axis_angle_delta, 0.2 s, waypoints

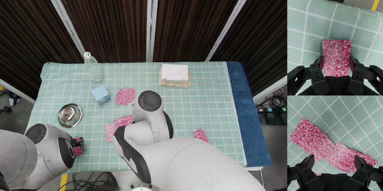R 414 55 103, 5 12 -99, -83 55 3, 82. L 280 358 21, 1 0 -100, -38 92 0, 53. Camera 214 13 892, 39 5 -92, 12 -99 0

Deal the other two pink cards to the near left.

right position: 0.0 0.0 0.0; rotation: 0.40 0.55 0.73 0.1
left position: 0.0 0.0 0.0; gripper: 3.8
